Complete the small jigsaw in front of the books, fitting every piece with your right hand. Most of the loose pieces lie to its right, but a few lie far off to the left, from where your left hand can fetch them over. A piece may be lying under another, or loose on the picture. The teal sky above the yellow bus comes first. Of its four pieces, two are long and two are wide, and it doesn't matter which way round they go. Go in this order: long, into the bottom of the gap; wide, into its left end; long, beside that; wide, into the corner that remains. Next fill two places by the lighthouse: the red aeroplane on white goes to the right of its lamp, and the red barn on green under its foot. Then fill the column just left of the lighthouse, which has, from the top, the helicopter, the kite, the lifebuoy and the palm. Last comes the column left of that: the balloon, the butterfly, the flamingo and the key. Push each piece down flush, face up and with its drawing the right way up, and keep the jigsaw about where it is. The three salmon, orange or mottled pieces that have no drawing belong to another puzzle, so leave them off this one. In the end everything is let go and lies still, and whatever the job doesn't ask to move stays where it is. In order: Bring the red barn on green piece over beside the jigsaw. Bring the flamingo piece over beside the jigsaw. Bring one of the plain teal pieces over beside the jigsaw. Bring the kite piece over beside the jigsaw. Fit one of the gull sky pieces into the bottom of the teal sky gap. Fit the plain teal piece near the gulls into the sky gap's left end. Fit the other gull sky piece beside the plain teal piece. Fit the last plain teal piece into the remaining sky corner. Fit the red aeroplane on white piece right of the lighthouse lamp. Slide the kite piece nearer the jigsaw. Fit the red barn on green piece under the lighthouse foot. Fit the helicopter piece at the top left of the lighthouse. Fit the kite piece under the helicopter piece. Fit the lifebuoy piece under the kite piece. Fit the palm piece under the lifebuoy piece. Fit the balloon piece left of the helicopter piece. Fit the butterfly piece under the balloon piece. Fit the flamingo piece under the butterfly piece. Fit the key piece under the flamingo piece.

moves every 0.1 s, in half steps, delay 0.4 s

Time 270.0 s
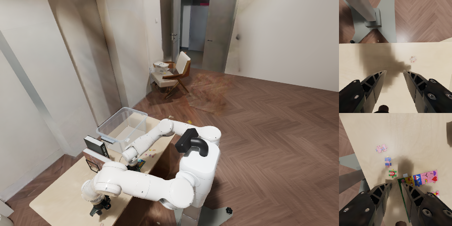C538 R437791425500600501427500568028e500686449 L401779358500600500453500411039e447652338

hold
hold
hold
hold
R500504500
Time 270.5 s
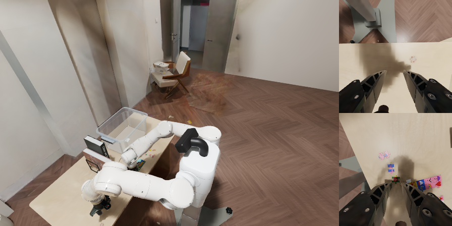C538 R436792422500600500429500570028e498685445 L401779358500600500453500411039e447652338

R502510499
R503514498
R503514498
R500508500e497494492
R500504500e497492492
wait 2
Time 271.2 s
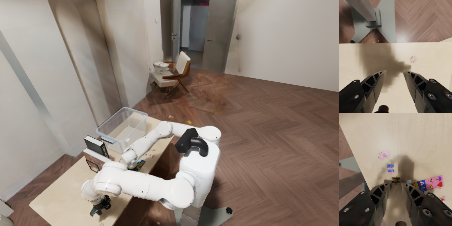C538 R436793422500600500429500571028e498686445 L401779358500600500453500411039e447652338

hold
hold
hold
R500502500
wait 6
R500502500500500500486
R502502499500500500486
R500502500500500500492
hold
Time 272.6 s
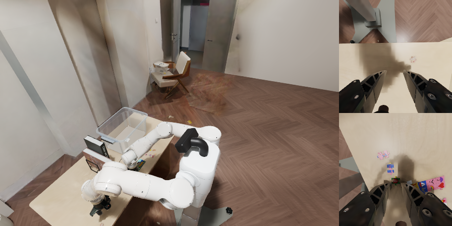C538 R436794422500600500429500570028e497686443 L401779358500600500453500411039e447652338

hold
hold
R503502501500500500507
hold
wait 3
R500494500
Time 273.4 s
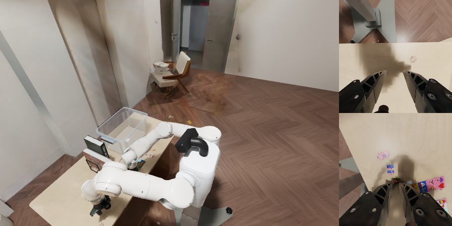C538 R436794421500600500429500571018e497686443 L401779358500600500453500411039e447652338

R498486501
R497484502
R496486500
R502482525500488500500
R503476550500476500500e503456512
R502482577503478501500e505462516
R503490576503482501500
R505496563503486501500
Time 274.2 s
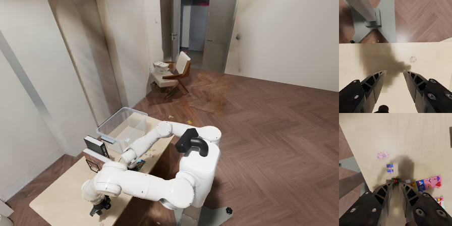C538 R436792422500600499428501569018e498684444 L401779358500600500453500411039e447652338

R501496547503490501500
R503502534500490500500
R500504531500490500500
R501506528500492500500
R501506521500492500500
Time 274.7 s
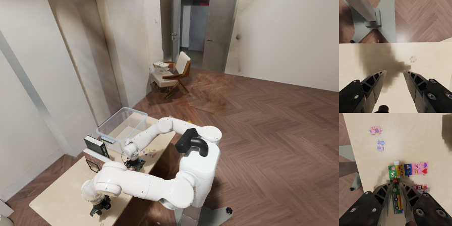C538 R437790437500600500417500555018e499678448 L401779358500600500453500411039e447652338

R502506518500494500500
R501504516500494500500
R502504515
R501506509
R500510504
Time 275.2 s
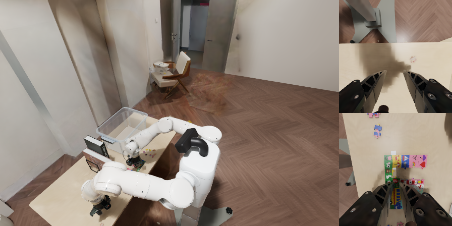C538 R437791443500600500412500548018e500679449 L401779358500600500453500411039e447652338

R500506500
hold
hold
hold
R500498500500498500514
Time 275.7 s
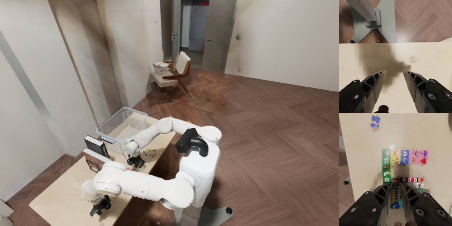C538 R437793446500600500411500546018e500680450 L401779358500600500453500411039e447652338

R500500500500498500505
hold
hold
hold
hold
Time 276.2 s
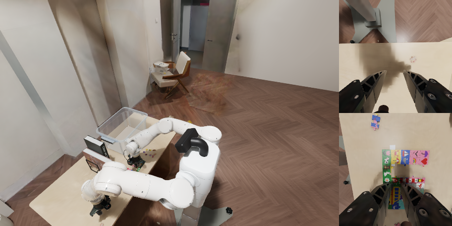C538 R437793445500600500411500546025e500681450 L401779358500600500453500411039e447652338

hold
R495498496
R492496491
R495498492
R500500496500502500476
R501500497500502500476
R500500496500500500490
